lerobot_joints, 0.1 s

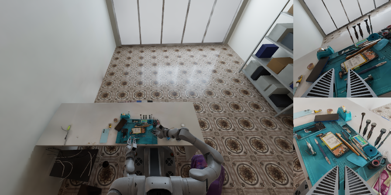R joints -48 -53 -39 -131 77 -67 -11, 486 9 114, 39 56 -73, 82 -57 0, 12. L joints 139 -11 10 -154 49 28 -20, 418 227 112, 91 6 -41, -14 -88 -45, 30. Camera -52 34 1289, 66 3 -75, 1 -100 -3
{"right_j1.pos": -48.1, "right_j2.pos": -53.1, "right_j3.pos": -39.5, "right_j4.pos": -130.9, "right_j5.pos": 77.3, "right_j6.pos": -66.9, "right_j7.pos": -11.1, "right_grip.pos": 10, "left_j1.pos": 139.1, "left_j2.pos": -10.7, "left_j3.pos": 9.9, "left_j4.pos": -154.4, "left_j5.pos": 49.3, "left_j6.pos": 28.4, "left_j7.pos": -19.6, "left_grip.pos": 25}

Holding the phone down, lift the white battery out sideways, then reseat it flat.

{"right_j1.pos": -35.2, "right_j2.pos": -48.3, "right_j3.pos": -52.1, "right_j4.pos": -122.4, "right_j5.pos": 69.2, "right_j6.pos": -67.4, "right_j7.pos": 0.7, "right_grip.pos": 11, "left_j1.pos": 136.9, "left_j2.pos": -9.9, "left_j3.pos": 10.6, "left_j4.pos": -154.0, "left_j5.pos": 42.6, "left_j6.pos": 33.0, "left_j7.pos": -16.0, "left_grip.pos": 26}
